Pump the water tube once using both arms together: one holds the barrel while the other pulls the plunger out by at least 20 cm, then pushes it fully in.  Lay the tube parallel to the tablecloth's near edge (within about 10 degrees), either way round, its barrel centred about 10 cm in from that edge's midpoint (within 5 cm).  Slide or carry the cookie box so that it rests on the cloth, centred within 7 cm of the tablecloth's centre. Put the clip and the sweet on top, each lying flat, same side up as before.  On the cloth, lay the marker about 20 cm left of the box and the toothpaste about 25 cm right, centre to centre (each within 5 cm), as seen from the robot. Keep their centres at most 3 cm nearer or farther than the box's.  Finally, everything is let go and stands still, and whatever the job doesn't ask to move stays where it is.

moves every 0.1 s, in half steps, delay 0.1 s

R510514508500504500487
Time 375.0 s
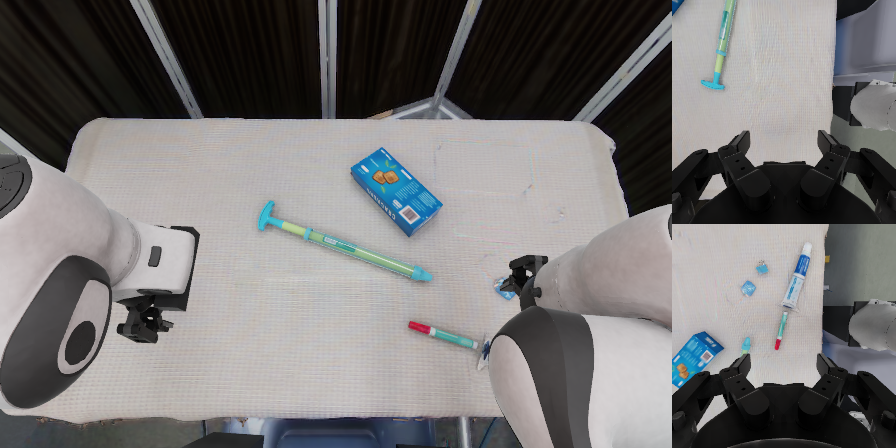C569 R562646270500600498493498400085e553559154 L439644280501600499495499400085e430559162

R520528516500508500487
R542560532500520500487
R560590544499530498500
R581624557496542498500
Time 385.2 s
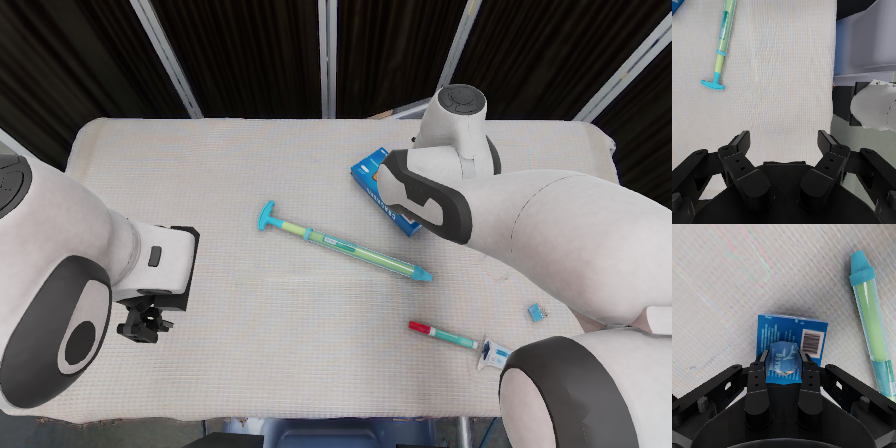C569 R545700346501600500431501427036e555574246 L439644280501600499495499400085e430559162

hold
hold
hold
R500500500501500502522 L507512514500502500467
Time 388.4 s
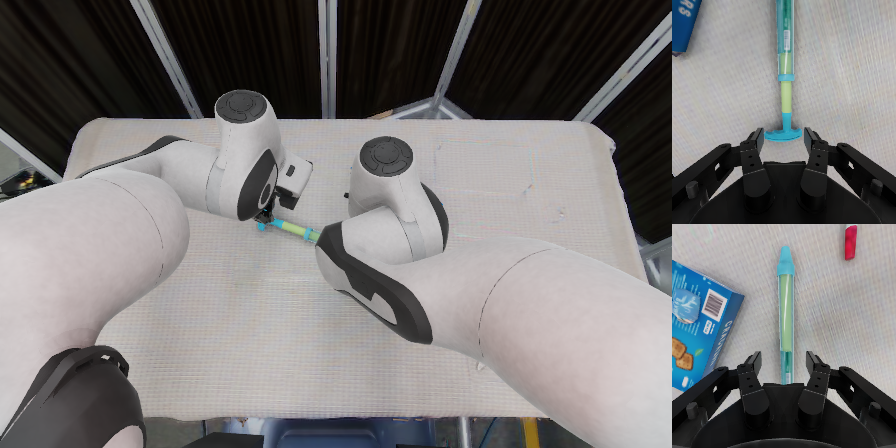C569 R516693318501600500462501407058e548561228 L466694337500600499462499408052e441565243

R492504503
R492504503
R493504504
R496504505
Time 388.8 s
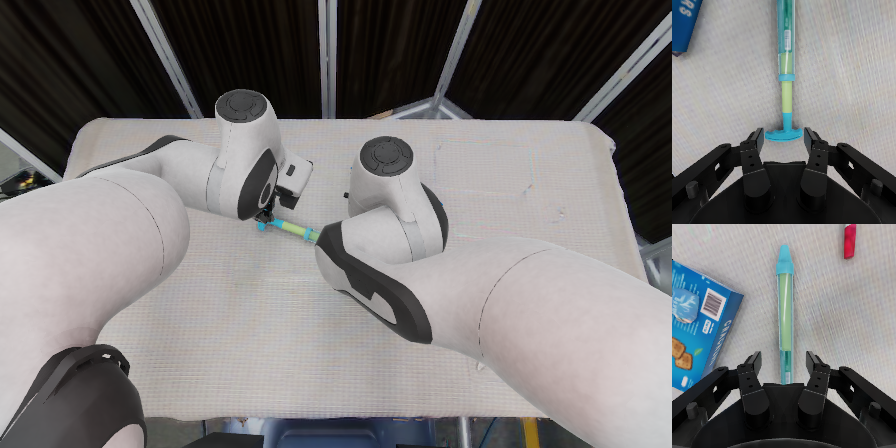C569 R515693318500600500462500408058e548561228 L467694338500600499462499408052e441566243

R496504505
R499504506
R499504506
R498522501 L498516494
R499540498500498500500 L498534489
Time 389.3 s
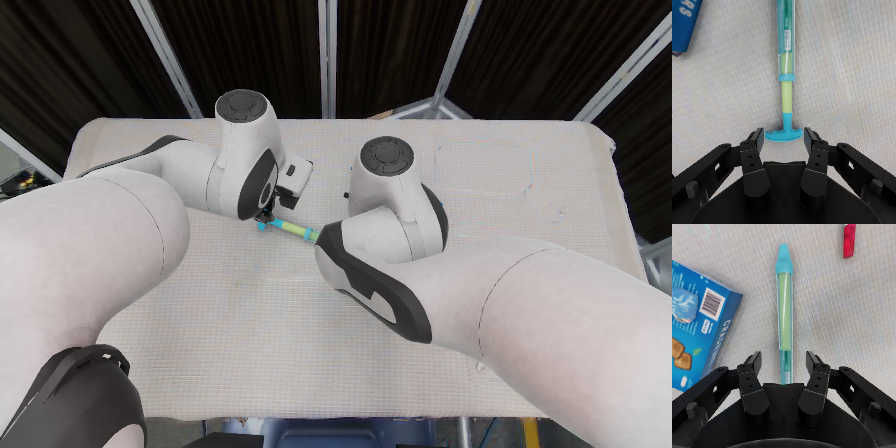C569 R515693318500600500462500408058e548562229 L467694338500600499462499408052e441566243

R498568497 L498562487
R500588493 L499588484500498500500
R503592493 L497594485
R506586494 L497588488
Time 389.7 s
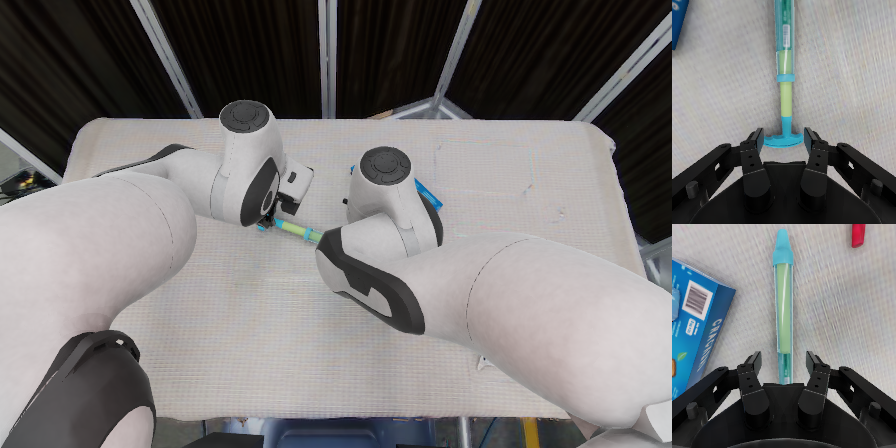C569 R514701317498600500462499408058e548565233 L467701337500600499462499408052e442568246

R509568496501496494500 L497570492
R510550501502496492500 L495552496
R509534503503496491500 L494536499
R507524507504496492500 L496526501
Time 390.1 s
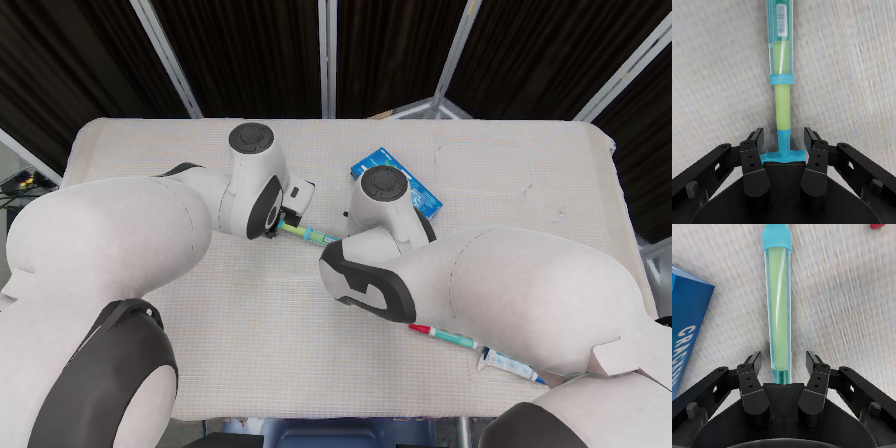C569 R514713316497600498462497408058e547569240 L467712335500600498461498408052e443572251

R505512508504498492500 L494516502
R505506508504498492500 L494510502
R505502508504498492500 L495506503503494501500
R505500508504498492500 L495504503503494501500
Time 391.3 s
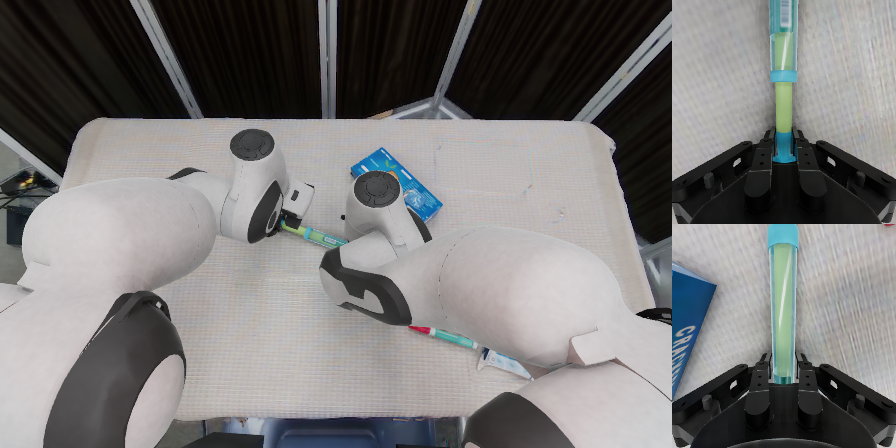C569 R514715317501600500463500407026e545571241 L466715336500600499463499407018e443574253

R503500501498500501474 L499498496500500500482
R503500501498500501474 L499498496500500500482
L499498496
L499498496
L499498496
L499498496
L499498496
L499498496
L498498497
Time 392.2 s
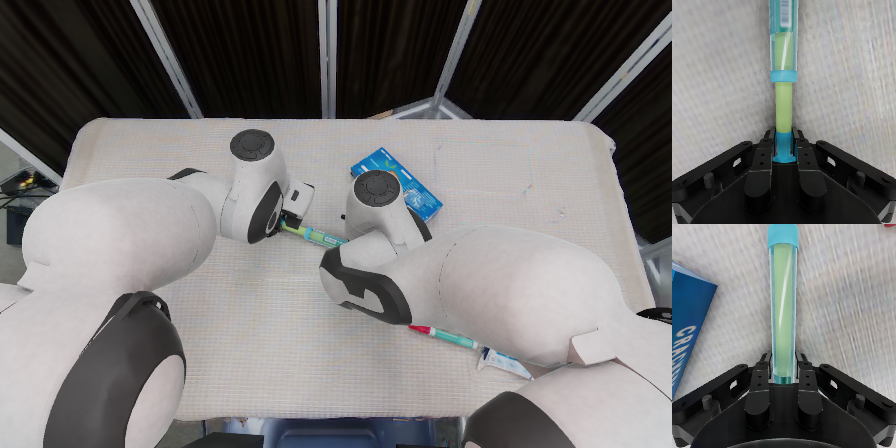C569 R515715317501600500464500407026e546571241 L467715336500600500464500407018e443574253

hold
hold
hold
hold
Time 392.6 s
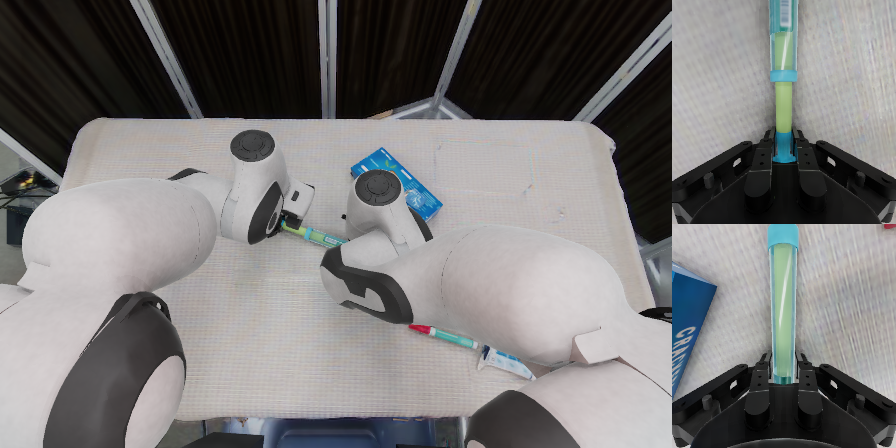C569 R515715317500600499464500407026e546571241 L467715336500600500464500407018e443574253

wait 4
R500486500 L499486498
R500472500 L499472498
R500452500 L499450498
R500432500 L499434498
R501426497 L482432502
R502428496 L465438509
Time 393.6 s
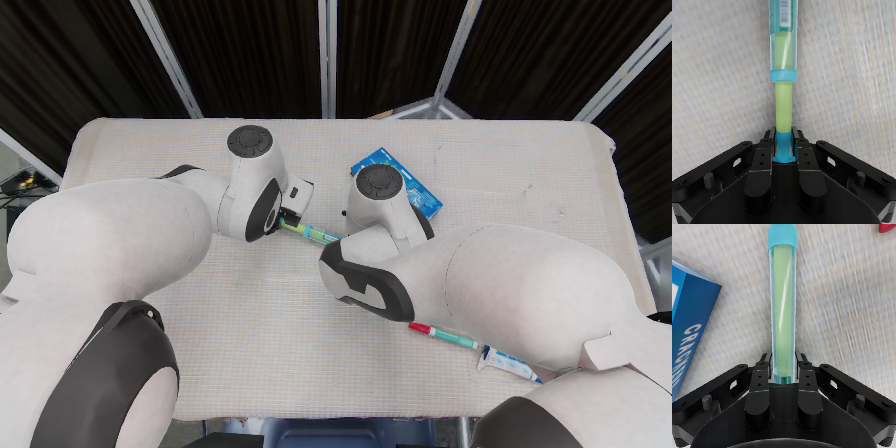C569 R514711318500600499464499407027e547570240 L466710336500600501464501407018e443572250

R503448493 L429458520
R506466491 L398478534
R507480488 L373494543494502499490
R508484490 L361502551493504497490
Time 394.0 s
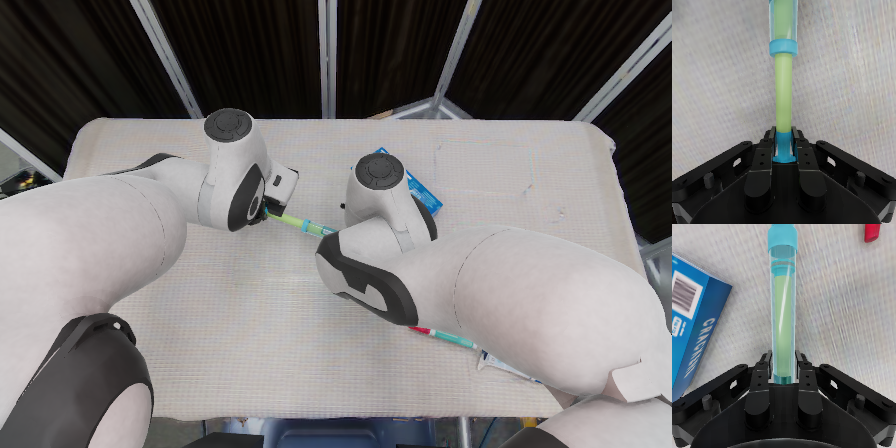C569 R514706318500600499465499406027e547567237 L456703340499600502465502406018e439569247

R509484492 L361504558493504497490
R509484496503506498490 L364508563492506496490
R509484496503506498490 L371514566492506496490
R509484496503506498490 L373518569492506496490
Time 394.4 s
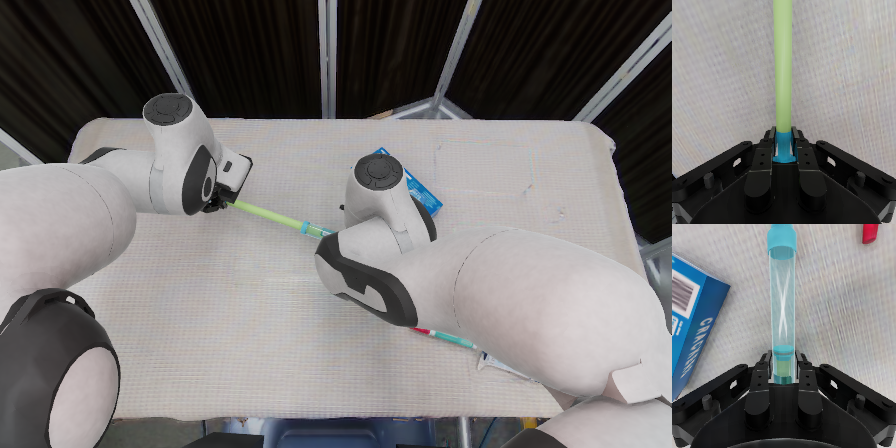C569 R514706317500600498465498406027e547567236 L434701346498600503465502406018e432570249

R508486497503506498490 L387520565492506496490
R503488498 L398524560492506496490
R500492500 L423524550492506496490
R496496501 L442524543494504494490
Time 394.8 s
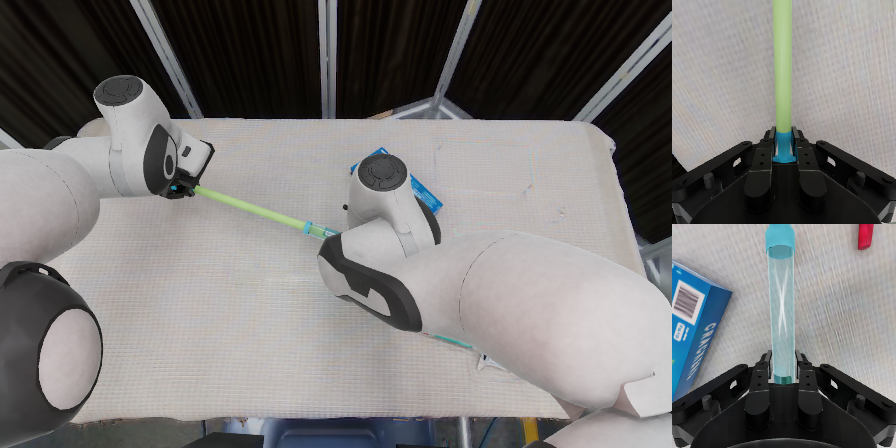C569 R515704317500600499464499407027e547566235 L416700353498600502465501406018e427573253

R496502501 L469524532494504494490
R496504501 L486522526494504494490
R496504501 L497520521494504494490
R497504502 L500518519497504495490
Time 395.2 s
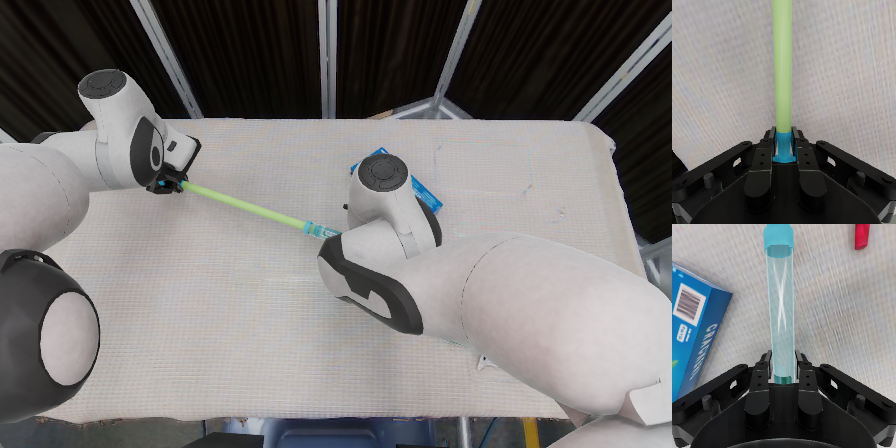C569 R515703317501600499462500407027e547565234 L410701356498600501464500407018e424576255

R497504502 L500516519497504495490
R497504502 L499516517497502495490
R497504502 L499514517497502495490
R497504502 L499508517
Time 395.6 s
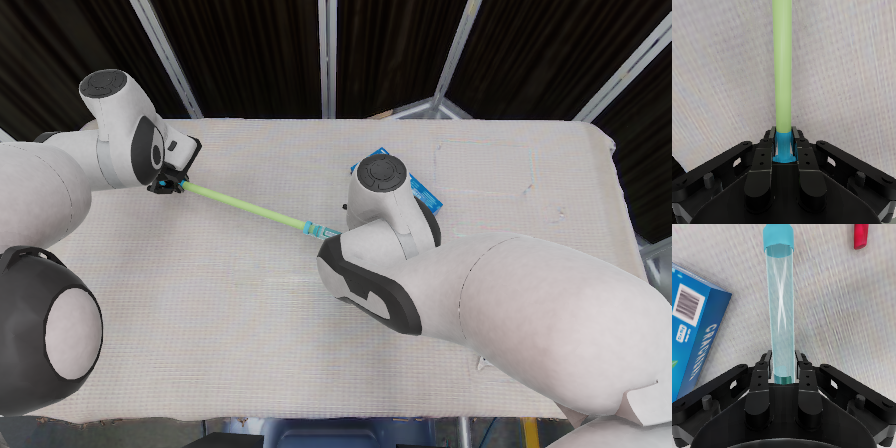C569 R515703316501600499462500408027e547565234 L410703356499600500464499407018e424577256

R498504504 L500502514
R499504503 L500496512
R501504502 L500492507
R500506500 L502492503
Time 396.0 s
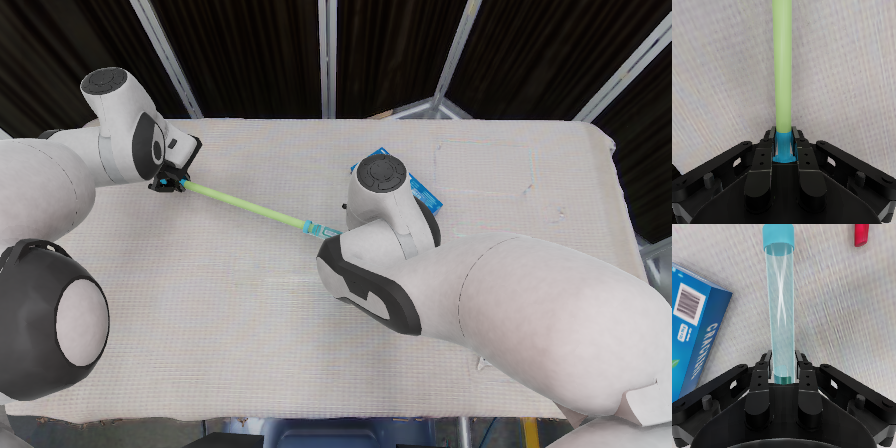C569 R515703317501600500461500408027e547565234 L410704358500600498463499407018e424579258

R499506498 L501494502
R501506497 L503494501
R501506497 L503494501
R501506497 L503494501
R501506497 L503494501
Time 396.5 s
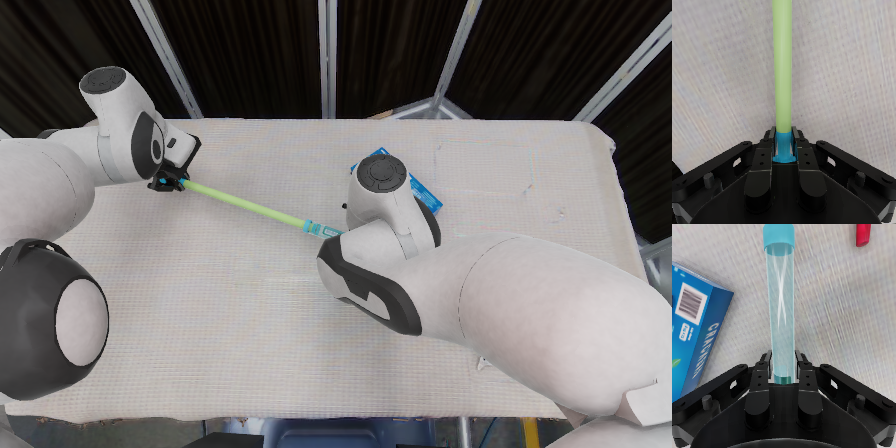C569 R515703317501600501461501408027e547565234 L410704358500600499463499407018e424579258

R499506498 L503494501
R499504498 L503494501
L503494501
L503496501
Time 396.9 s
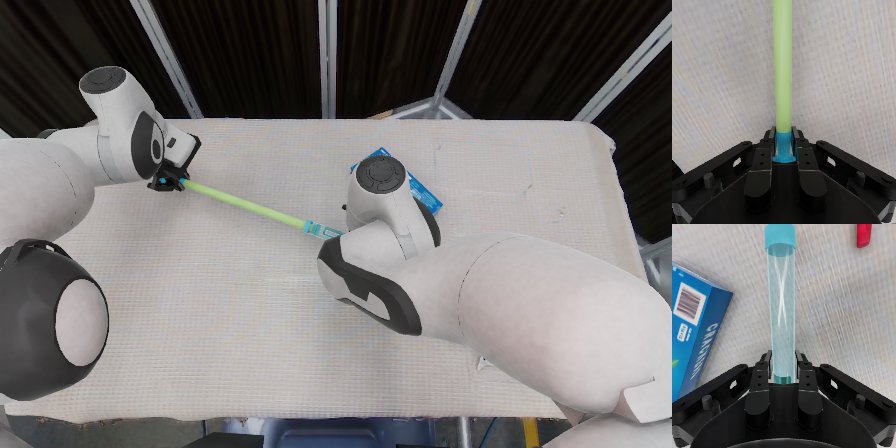C569 R515704317501600500462501408027e547565234 L410704358500600499463499407018e424579258

L502498499
hold
hold
L502502496
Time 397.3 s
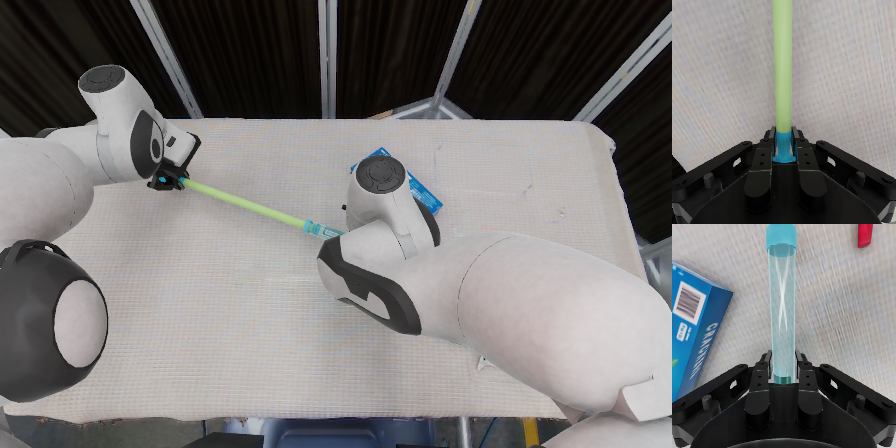C569 R515704317501600500463501407027e547565234 L410703358500600499463499407018e424579258

L503502498
L502502496
L502502496
hold
hold
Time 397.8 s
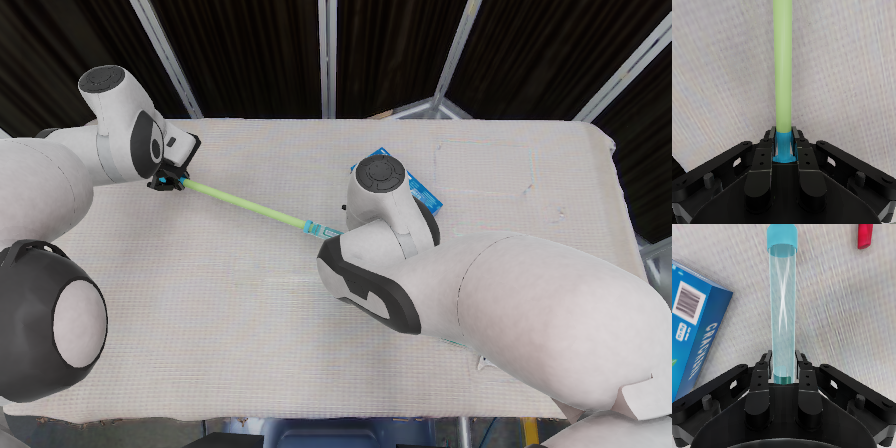C569 R515704317501600500463500407027e547565234 L410704358500600499463499407018e423579258

hold
hold
hold
hold
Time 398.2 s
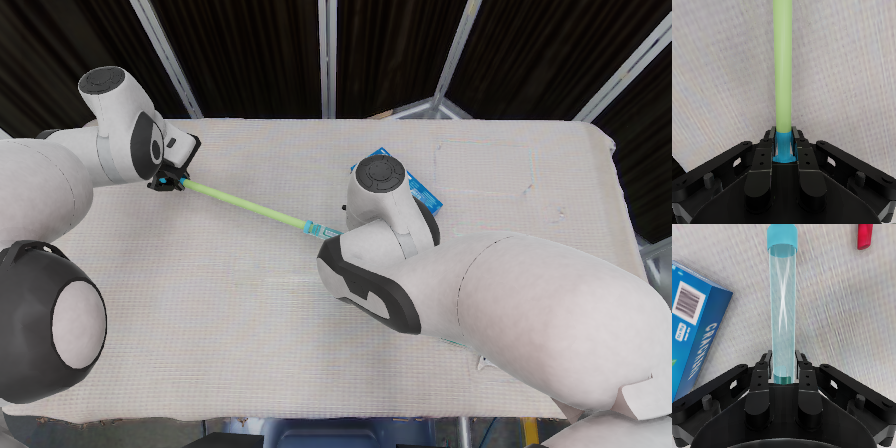C569 R515704317501600500463500407027e547565235 L410704358500600500463500407018e424578258

hold
L516500495
L530500487
L558500476
L582500468
L607498456
L625496449
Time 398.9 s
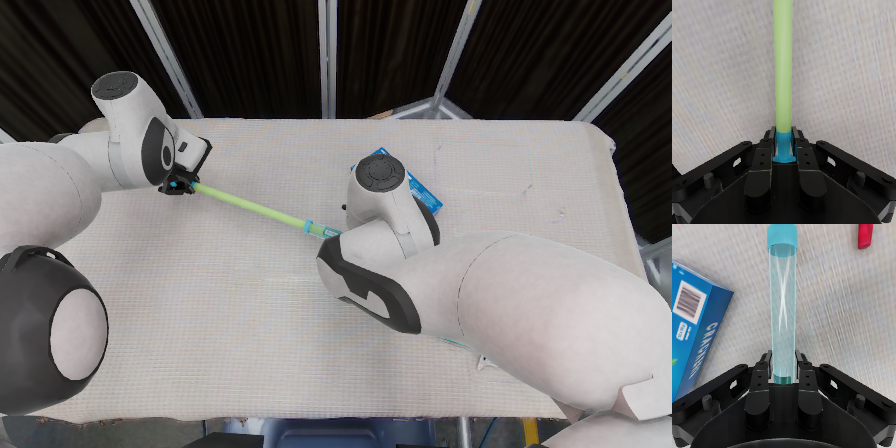C569 R515704317501600500463500407027e547565235 L418704355501600500463500407018e426576256

L632496442
L634496441
R496500498 L629496442
R496500498 L625496442
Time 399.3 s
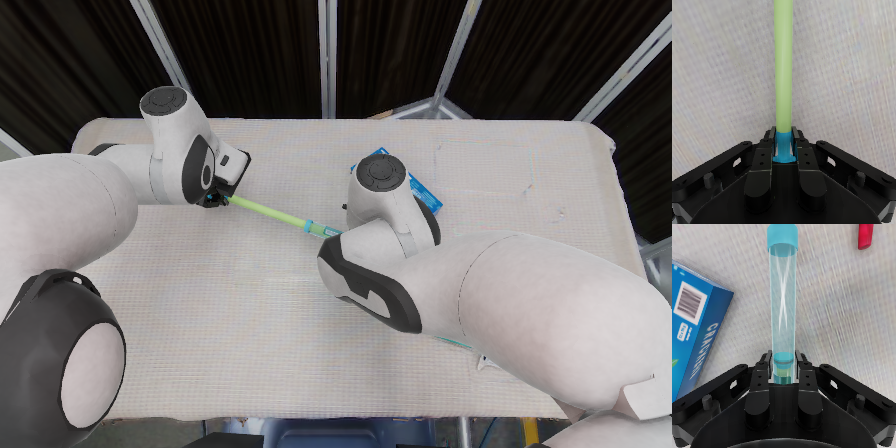C569 R515704317501600500463500407027e547565235 L439704347502600499463500407018e433572252

L616496448
L610496452
L591496460502502506490
L576496467502502506490
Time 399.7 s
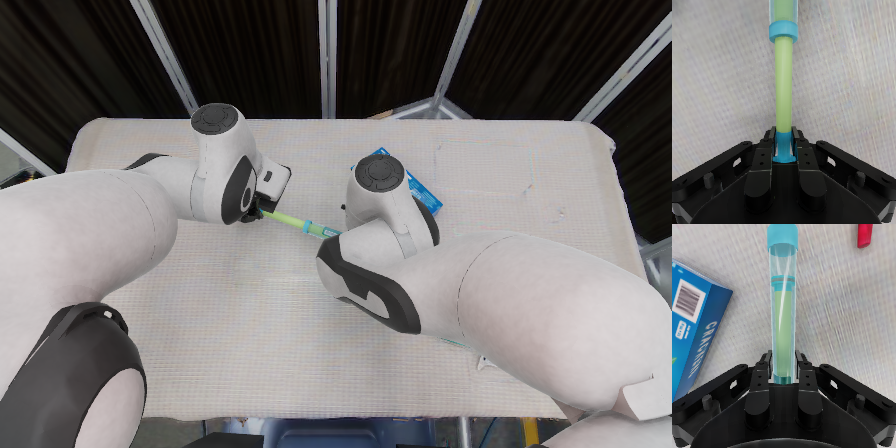C569 R515704317501600500463500407027e547565235 L459704339502600499464500407018e439569248

L553498475
L537498483
L516498492
L507498493
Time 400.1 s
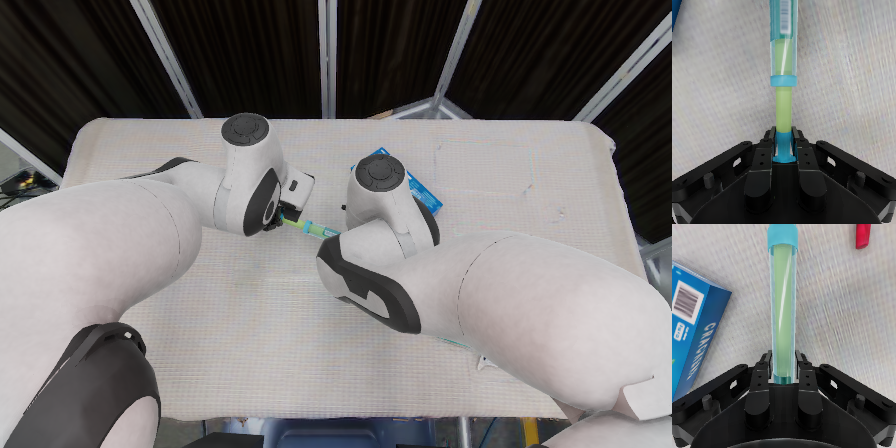C569 R515704317501600499463499407027e547565235 L468704335502600500463500407018e442568247

L506498494
L506498494
L506498494
L506498494
L506500494
L504502492
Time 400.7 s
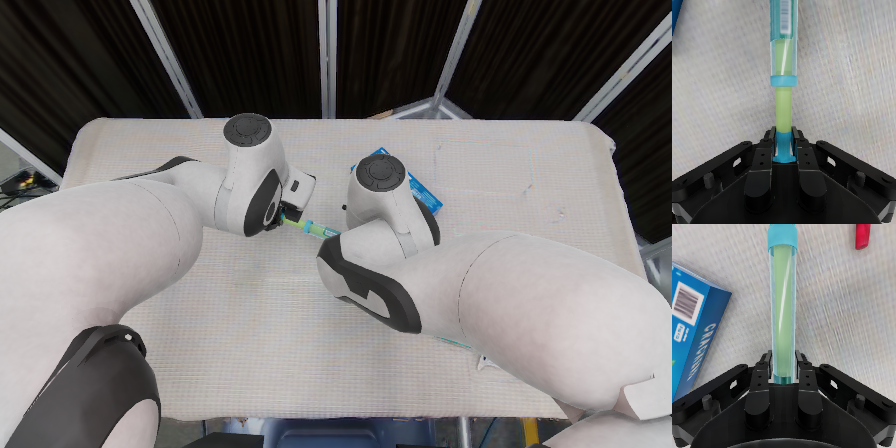C569 R515704317501600499463499407027e547565235 L468703335501600500463501407018e442568246

R497498502 L503504493
R495498503 L503504493
R495496503 L501504494
R494496506 L501502494
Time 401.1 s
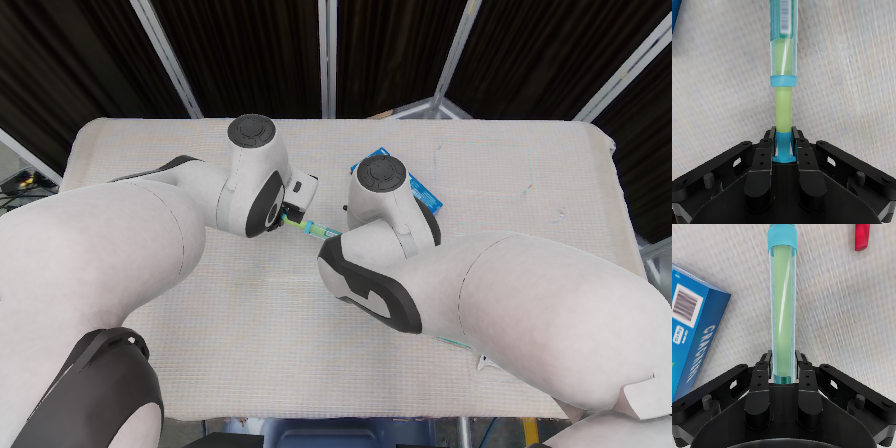C569 R515704316501600499463499407027e547565235 L469703335500600501463501407018e443568246

R494496506 L501502494
R494496506 L501502494
R494496506 L501502494
R494496506 L501502494
R494496506 L501502494
R494496506 L501502494
R494496506 L501502494
R494496506 L501502494
R494496506 L501502494497500499526
R494496506 L501502494497500499526
R494496506 L501502494497500499526
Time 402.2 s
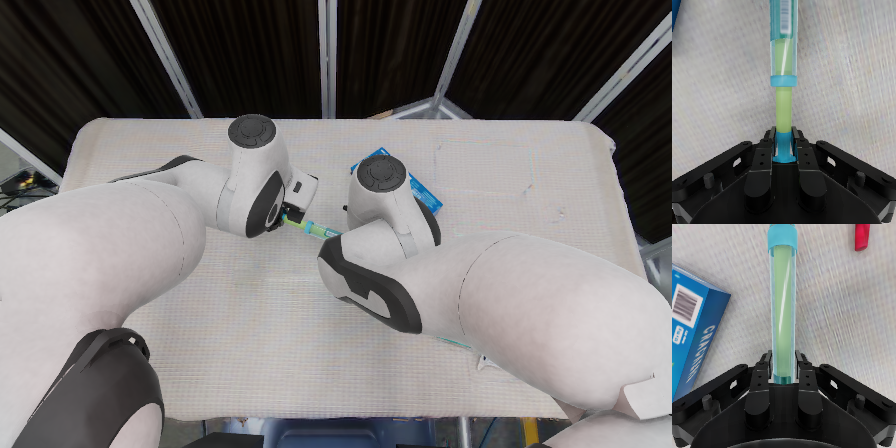C569 R515704317501600499462500407027e547565235 L469703335500600500463500407022e443568246

L500500500497498499517
R503502491 L492496510500498500505
R507504488 L488494518
R510504489 L488494518
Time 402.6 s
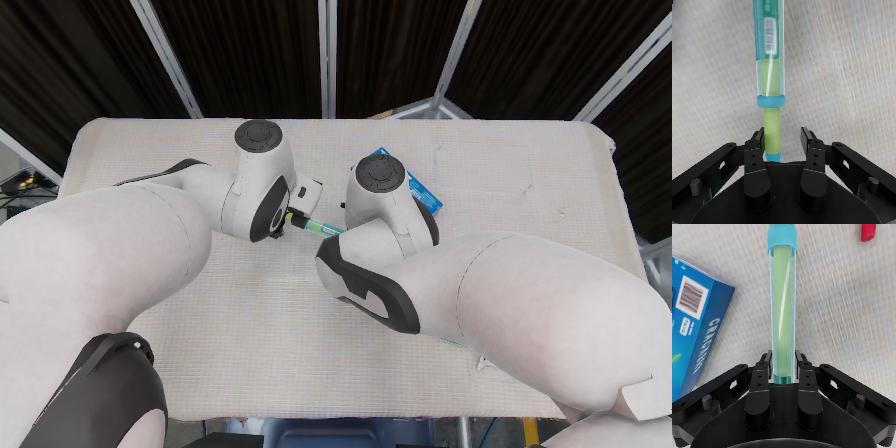C569 R514703318500600502462501407027e547565234 L470704332499600499462499407044e443568246

R508504490 L489496517
R506504491 L493498514
R506502494 L498502511
R505502497 L502504506
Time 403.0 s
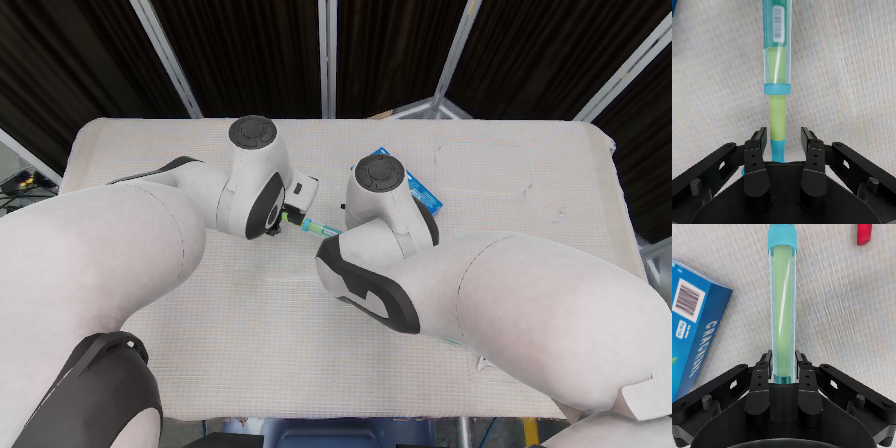C569 R514704317501600500462500407027e547565234 L469703334499600500464499407044e443568246

R504500499 L503506505
L504486502
L504468502
L504428502
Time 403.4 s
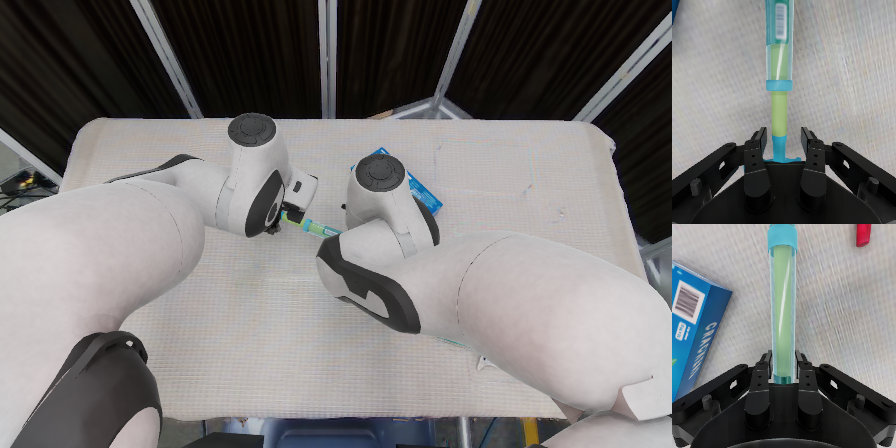C569 R515704317501600500462500407027e547565234 L468702334499600499464499407044e443567245

L503392501
L504374495
L504370492
R502480499 L506394487
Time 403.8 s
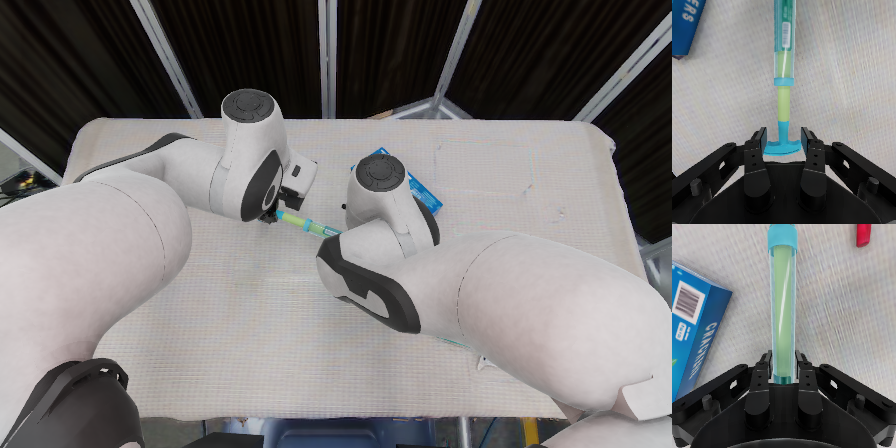C569 R515704317501600500462500407027e547565234 L468689336498600499464498407044e442564240

R502462499 L506422487
R497438485 L507460488
R494418473 L508486490
R482416433501490502490 L509502492498502494500
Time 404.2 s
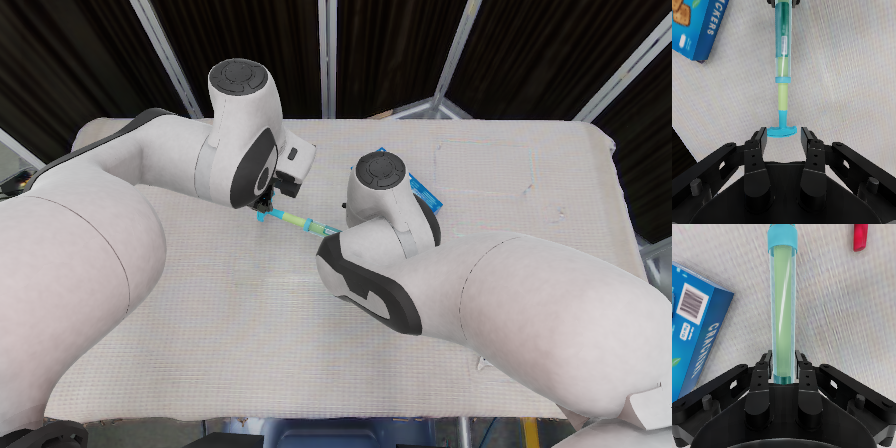C569 R515701317501600499463500407027e547564232 L468677336497600500464499407044e440560233

R474424391501482502490 L509504492498502494500
R467446344501474502490 L509504492
R465462315501468502490 L506504494
R466476302503464501490 L503504493
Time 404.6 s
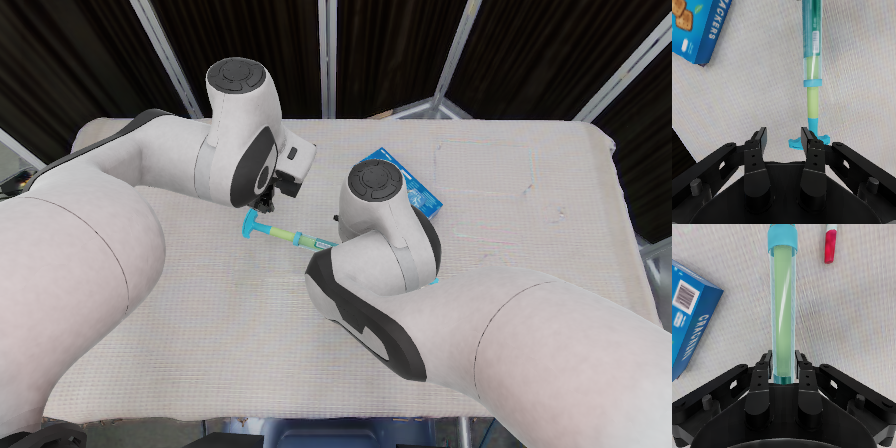C569 R509692301501600497473498404027e547557218 L469676335499600500463499407044e440560233

R467480304506462501490 L499504496
R471494318507466500490 L498504497
R476504332508468502490
R482524363508476502490
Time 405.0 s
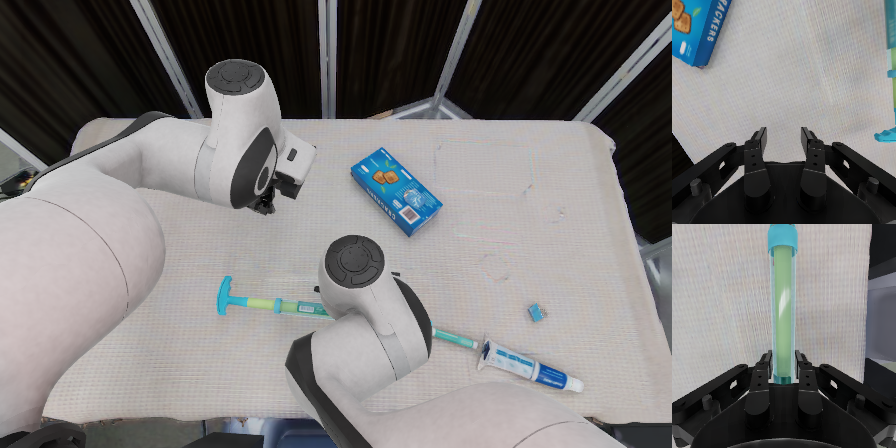C569 R504692276501600496490497401027e547553203 L469677334500600499463499407044e440560233

R488542391508482502490
R494556430506490501490
R496566457506496501490
R494564480
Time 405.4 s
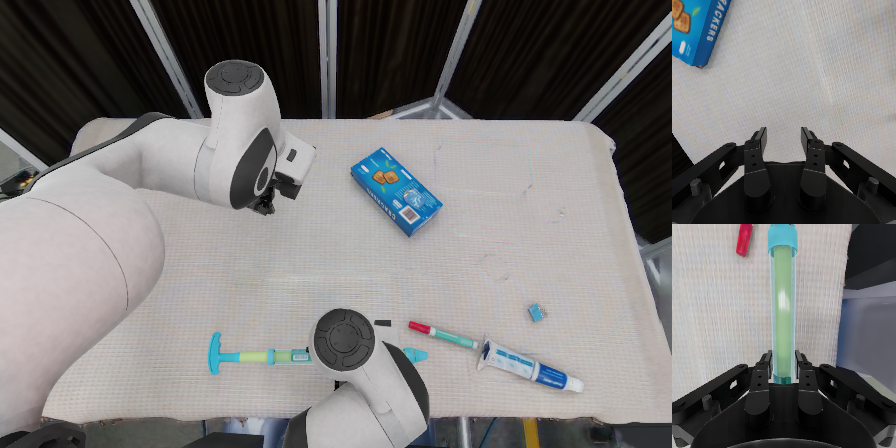C569 R502698259501600499500499400027e547552195 L469677335500600499463499407044e440560233

R489566495
R488562500
R489558505
R490548507
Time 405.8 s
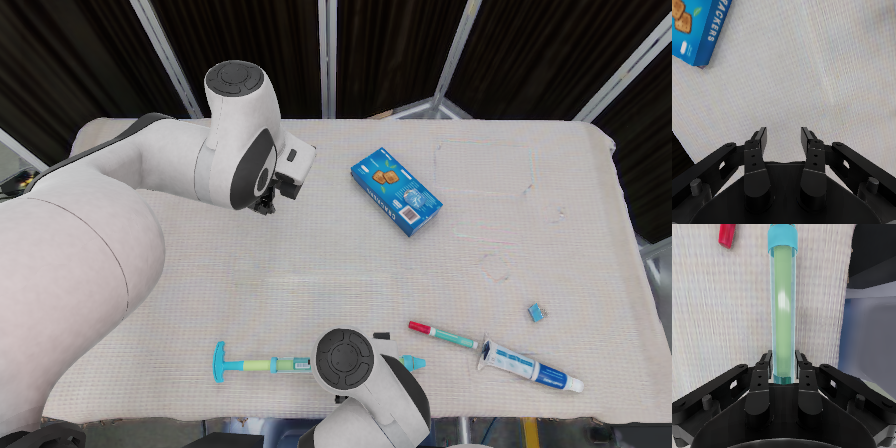C569 R502706256502600500500500400027e544553202 L469677335500600499463500407044e440560233

R489540509
R490532514
R488528515
R488520515
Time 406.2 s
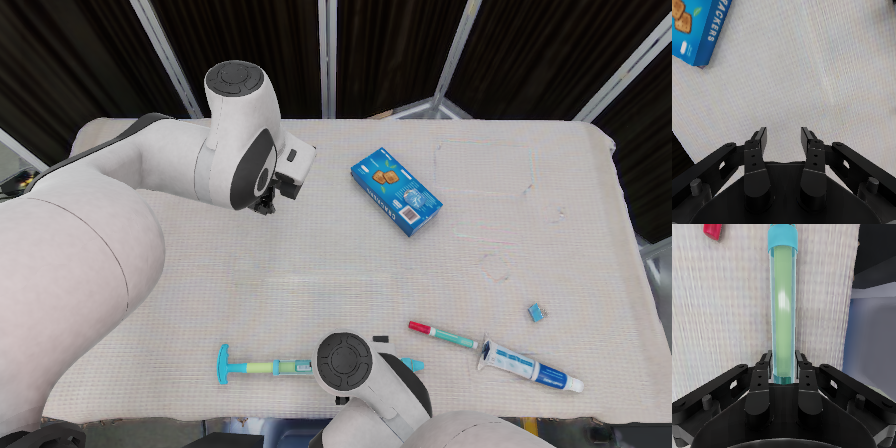C569 R503711256502600500500500400027e543555210 L469677335500600499463500407044e440560233

R486514512
R485510510
R483506511
R485504510
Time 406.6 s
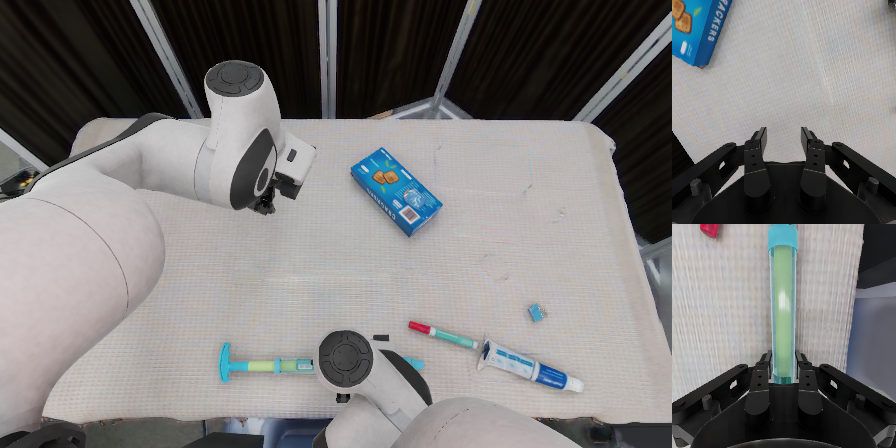C569 R503713256502600499500499400027e543556212 L469677335500600500463500407044e440560233

R485506510
R488506508
R492506505
R497506502
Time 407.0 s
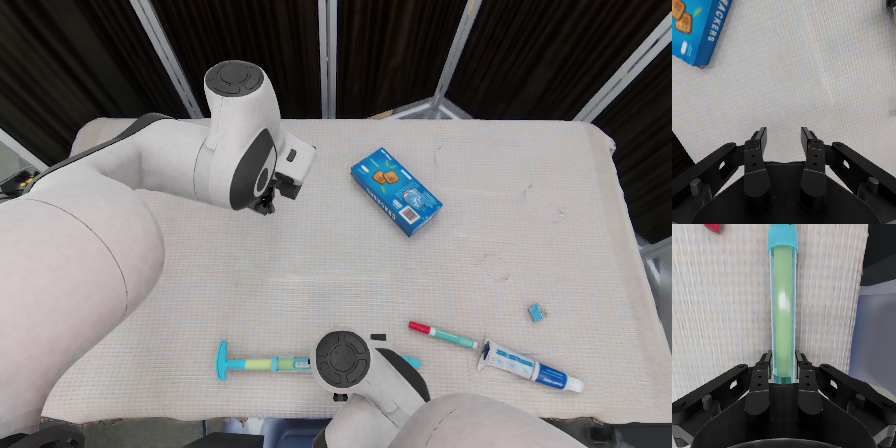C569 R501713257501600500499500400027e542556213 L469677335500600500463500407044e440560233

R499502503
hold
hold
R503496501
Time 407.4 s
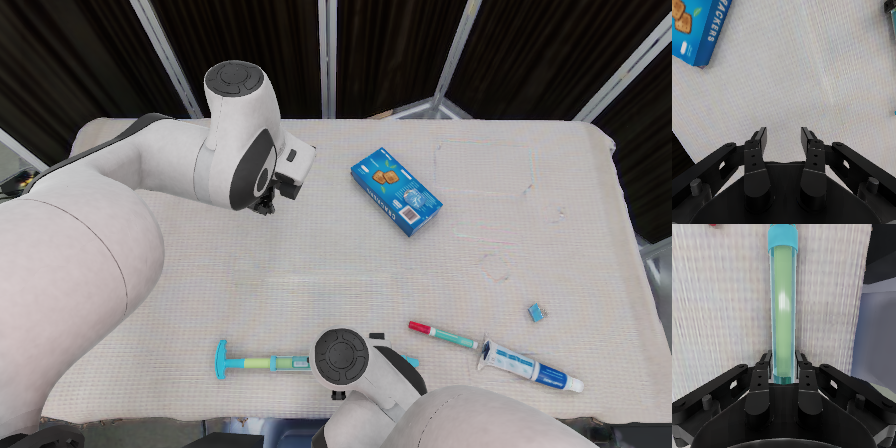C569 R501714258501600500499500400027e542557215 L469677335500600500463500407044e440559233

R503496501
R503496501
R503496501
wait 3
R501496497500498500522 L483498497
R501496497500498500522 L466494491
R502478499500498500522 L430488484
R502460499500498500516 L401480477
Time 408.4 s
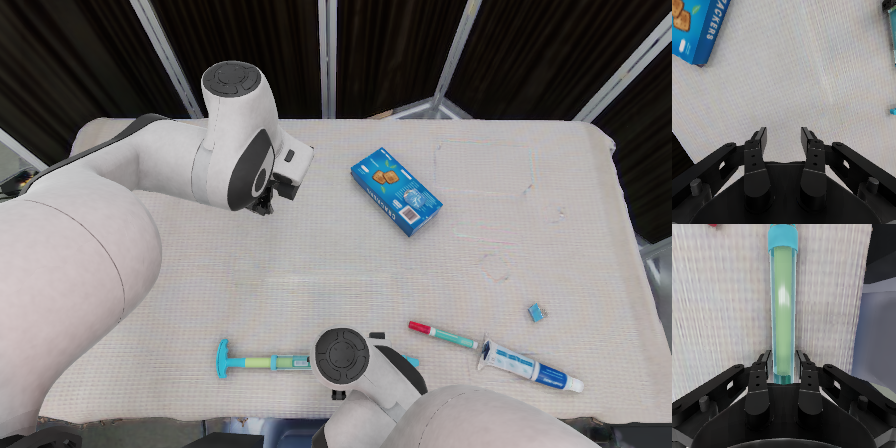C569 R501714258500600500499500400038e542556214 L467677334500600499463499407044e439559232

R512438514 L367474468
R523422528 L347468459
R544422567501492497500 L338466453
R557428599502486499500 L338466451
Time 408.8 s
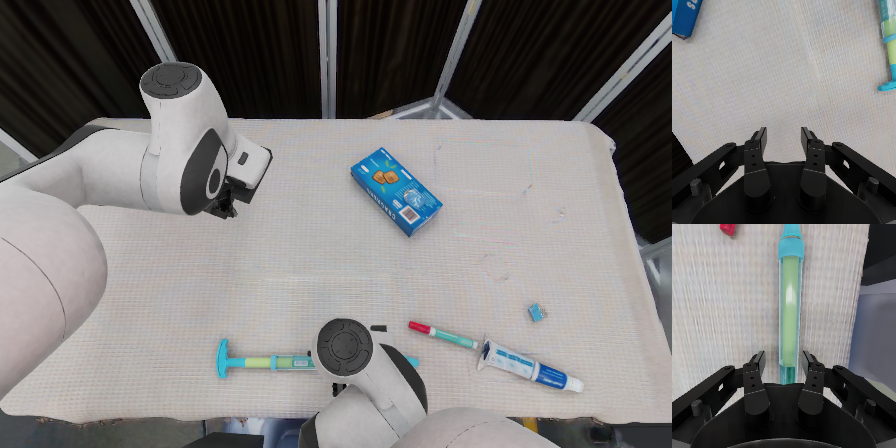C569 R501707261500600500501500400049e544554208 L448674331500600500463500407044e435556226

R571448626500480500500 L340466449
R577468643496478501500 L345468449
R577484650494474502536 L354468452
R573496655493470500536 L362470457
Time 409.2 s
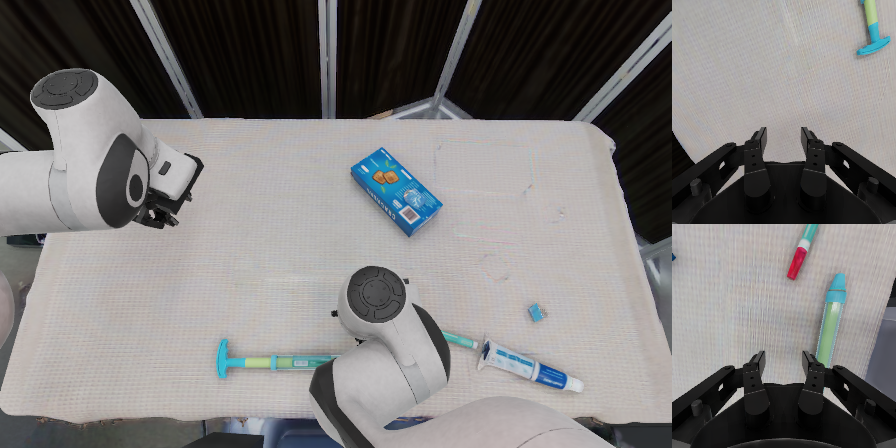C569 R513697280501600503512503401049e548553204 L422669325500600501464500407044e431554218

R568506659493468500535 L383474464
R565514661490466499524 L401478469
R564516664490466499512 L427484476
R565516665490464499500 L447488482
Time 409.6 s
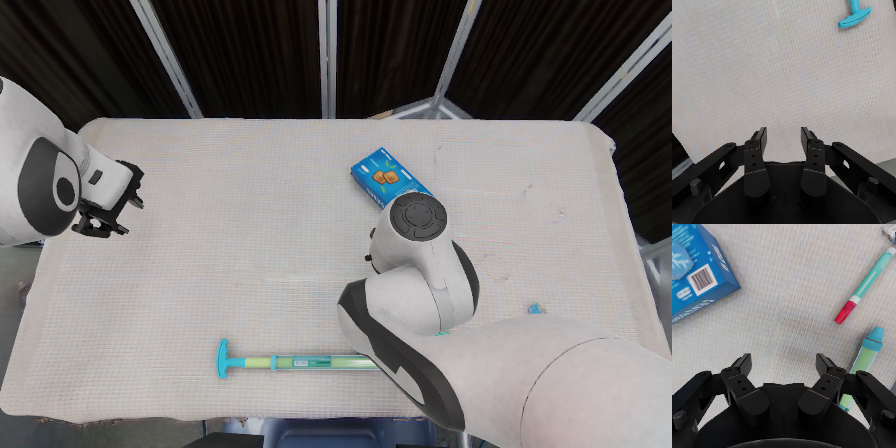C569 R525693303501600504527503404084e551556215 L403666320500600501464501407044e428553213

R566514667493464500500 L471492488
R566512667493464500500 L486494493
R566512667494466499500 L494494494
R568512669494466499500 L497494495
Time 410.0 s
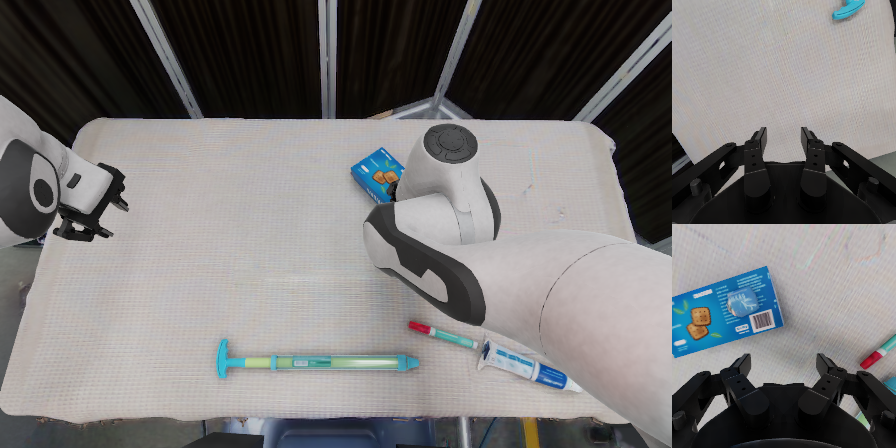C569 R537691327500600503544503410084e555562229 L399665318500600501464501407044e427553212

R564512664494468499500 L496494498
R562514660493470500500 L496494501
R552516641493476500500 L495496503
R542518626494478499500 L495498503
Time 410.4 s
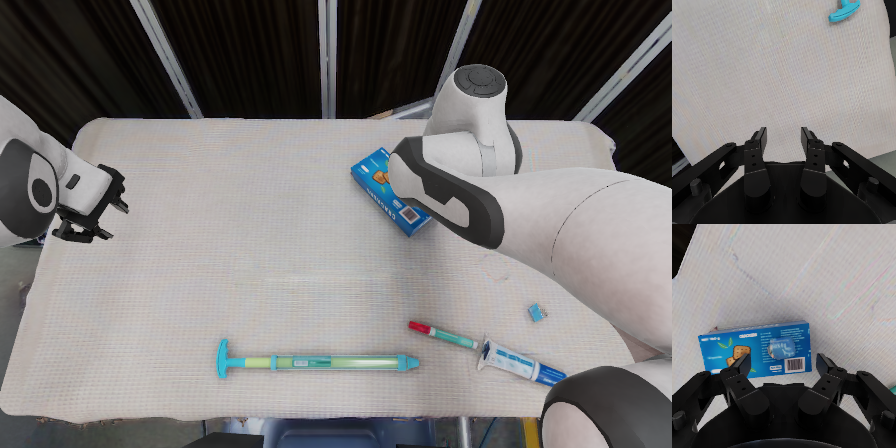C569 R548688349500600503557502418084e559571242 L399665317501600500463500407044e427553212

R528520597494484499500 L493498504
R516520576494486499500 L495500503
R504520546494490499500 L495502503
R496518527494494499500 L497502502
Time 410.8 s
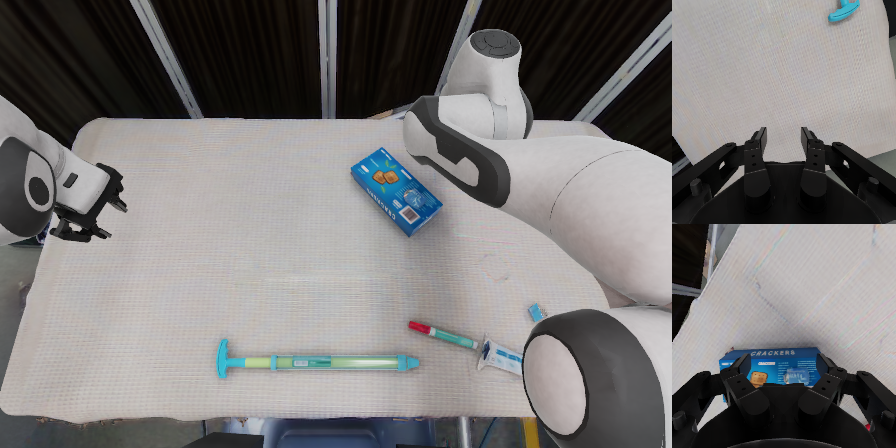C569 R555688363500600502562502422084e562579251 L398664318501600500463500407044e427553212

R492518513496496498500 L498504501
R491516504 L498504501
R489516502496496498500 L499504503
R489516502 L499504503
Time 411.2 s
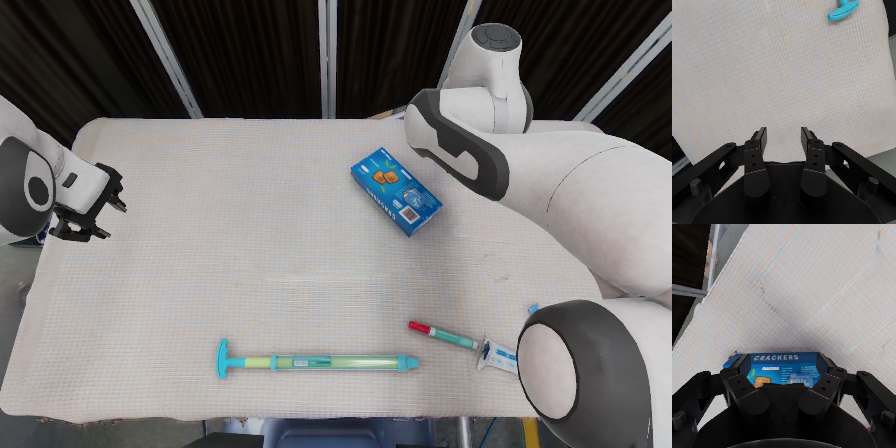C569 R555689365500600502563502422084e562582253 L398664318500600500463500407044e427553212

R489516502 L499504503
R491512504 L499504503
R495508503 L499504503
hold
